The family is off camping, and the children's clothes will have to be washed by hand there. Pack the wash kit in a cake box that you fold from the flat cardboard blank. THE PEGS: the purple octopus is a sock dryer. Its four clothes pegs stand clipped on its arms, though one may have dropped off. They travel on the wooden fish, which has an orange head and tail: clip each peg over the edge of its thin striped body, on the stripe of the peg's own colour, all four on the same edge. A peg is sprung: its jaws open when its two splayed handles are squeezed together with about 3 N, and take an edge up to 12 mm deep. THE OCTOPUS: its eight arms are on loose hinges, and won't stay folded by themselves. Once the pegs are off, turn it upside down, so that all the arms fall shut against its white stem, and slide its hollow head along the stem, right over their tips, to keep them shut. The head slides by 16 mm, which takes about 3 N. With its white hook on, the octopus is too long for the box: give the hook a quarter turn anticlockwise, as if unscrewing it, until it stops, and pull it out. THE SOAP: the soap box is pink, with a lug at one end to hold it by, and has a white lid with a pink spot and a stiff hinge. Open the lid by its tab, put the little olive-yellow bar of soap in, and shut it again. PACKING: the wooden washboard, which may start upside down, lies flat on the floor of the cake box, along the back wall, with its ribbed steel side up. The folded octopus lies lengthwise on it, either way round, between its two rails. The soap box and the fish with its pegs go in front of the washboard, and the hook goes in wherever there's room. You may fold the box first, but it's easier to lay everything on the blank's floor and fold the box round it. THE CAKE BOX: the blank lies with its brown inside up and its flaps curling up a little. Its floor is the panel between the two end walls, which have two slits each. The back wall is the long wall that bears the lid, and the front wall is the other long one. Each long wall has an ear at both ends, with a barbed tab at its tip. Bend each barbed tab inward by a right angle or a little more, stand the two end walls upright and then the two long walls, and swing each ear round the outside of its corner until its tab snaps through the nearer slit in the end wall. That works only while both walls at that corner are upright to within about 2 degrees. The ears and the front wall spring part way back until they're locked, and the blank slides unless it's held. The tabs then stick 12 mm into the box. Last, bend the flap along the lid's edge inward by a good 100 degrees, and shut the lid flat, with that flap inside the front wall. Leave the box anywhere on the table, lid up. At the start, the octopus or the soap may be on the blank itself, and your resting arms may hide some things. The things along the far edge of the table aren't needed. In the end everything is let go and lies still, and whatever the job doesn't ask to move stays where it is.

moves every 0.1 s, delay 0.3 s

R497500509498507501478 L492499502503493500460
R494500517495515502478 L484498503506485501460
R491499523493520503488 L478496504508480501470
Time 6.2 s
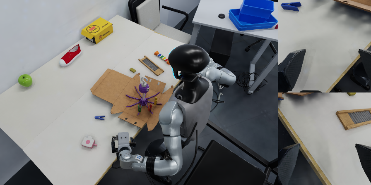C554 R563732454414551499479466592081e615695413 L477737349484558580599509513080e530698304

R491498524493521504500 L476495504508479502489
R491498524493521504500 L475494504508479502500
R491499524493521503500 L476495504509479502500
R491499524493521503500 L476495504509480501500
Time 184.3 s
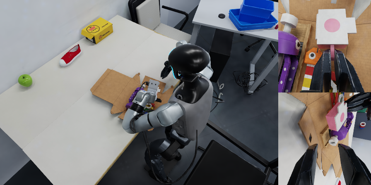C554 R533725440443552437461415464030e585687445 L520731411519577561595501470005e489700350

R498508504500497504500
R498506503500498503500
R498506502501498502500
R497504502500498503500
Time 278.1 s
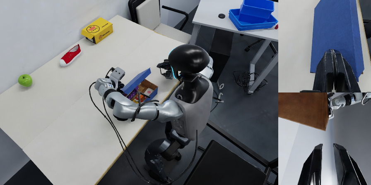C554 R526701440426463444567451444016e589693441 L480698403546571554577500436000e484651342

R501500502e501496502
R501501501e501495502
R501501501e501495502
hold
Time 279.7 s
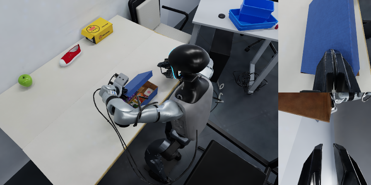C554 R527701442426463444567451444016e590694440 L485704399544569557578501437000e485653336

L510524490
L507519492e498510497
L505519492e497511498
L503514494
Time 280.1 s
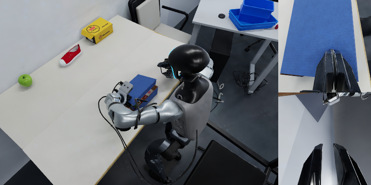C554 R527701442426463444567451444016e590694440 L489714395545570556578501437000e484656334

L502512496
L503513496
L502514495
L503509496
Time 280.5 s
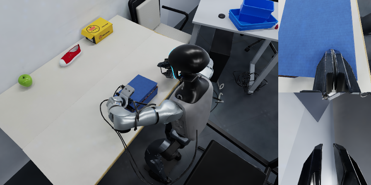C554 R527701442426463444567451444016e590694440 L491719394545570556577500437000e484659333

L503509496
L503511495
L503513495
L502513495
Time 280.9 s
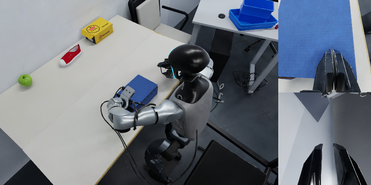C554 R527701442426463444567451444016e590694440 L491721394546570555577500436000e483660334

L502510495
L502507495
L502505495
L502505495
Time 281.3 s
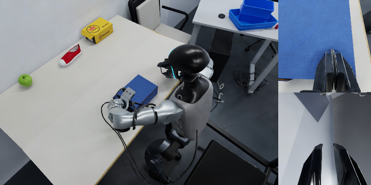C554 R527701442426463444567451444016e590694440 L491724394546570555577500436000e482661335

L502505495
L502505495
L502505495
L501504496
L501503496
L501503497
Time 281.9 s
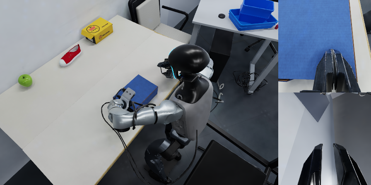C554 R527701442426463444567451444016e590694440 L491725394545570555577501436000e482661335

L500503497
L499503497
L500502497
L501502498
L501502498
L500502498
L500502498
L500502498
L501502498
L501502498
L501502498
L500502498
L493484489499500500540
L487465480499500500540
L480464475502500500528
L482471478504502499509
L480481478504502500500
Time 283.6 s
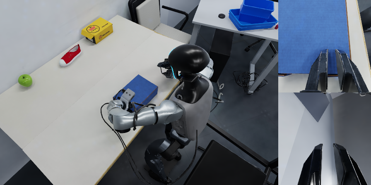C554 R527701442426463444567451444016e590694440 L490723390545572552577498436021e483661333

L484484487505501502500
L486485491506502503500
L488486492505502502500
L487487493505501502500
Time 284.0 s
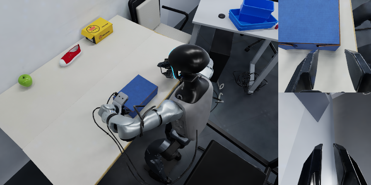C554 R527701442426463444567451444016e590694440 L483716379546572551577495437039e488659325

L488488495505501502500
L490488497506500502500
L491488500506500502500
L492489501506500502500
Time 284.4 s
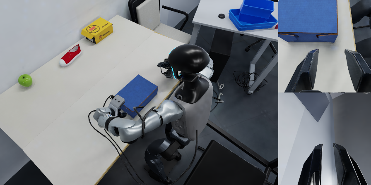C554 R527701442426463444567451444016e590694440 L480714374547573550577495436039e489659323

L493489501505501501500
L493489501505501501500
L492489501506500502500
L494490504506500502500
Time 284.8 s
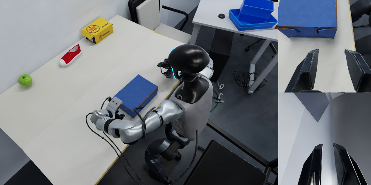C554 R527701442426463444567451444016e590694440 L478713371547573551577496436039e489659322

L496491506506500502500
L497492508505500502500
L497492508505501502500
L497492508505501502500
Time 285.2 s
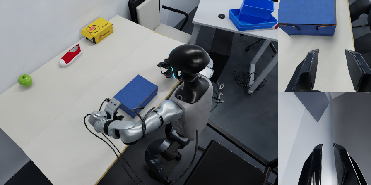C554 R527701442426463444567451444016e590694440 L476713369547572551577495436039e489659322

L497492508505500502500
L498493507505500502500
L498494505504500502500
L499496503
L499498502
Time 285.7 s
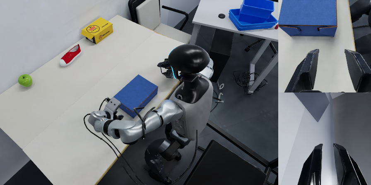C554 R527701442426463444567451444016e590694440 L476712370547572552577497436039e489659322

hold
hold
hold
hold
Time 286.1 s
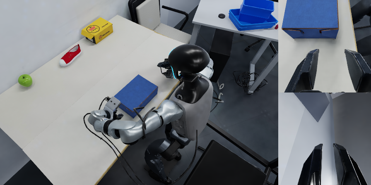C554 R527701442426463444567451444016e590694440 L476711370546571554576499435039e489659322

hold
hold
hold
hold
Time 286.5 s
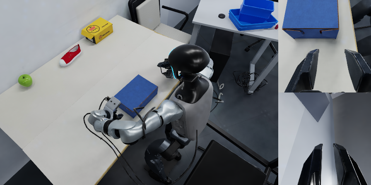C554 R527701442426463444567451444016e590694440 L476711371546571554576500435039e489659322

hold
hold
hold
hold
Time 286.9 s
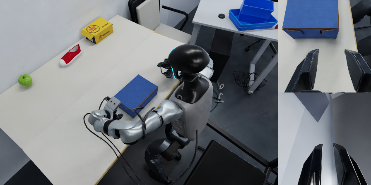C554 R527701442426463444567451444016e590694440 L476711371546571554576500435039e489659322

hold
hold
hold
hold
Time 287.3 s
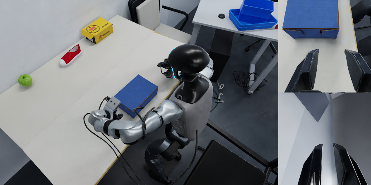C554 R527701442426463444567451444016e590694440 L476711371546571554576500436039e489659322

done
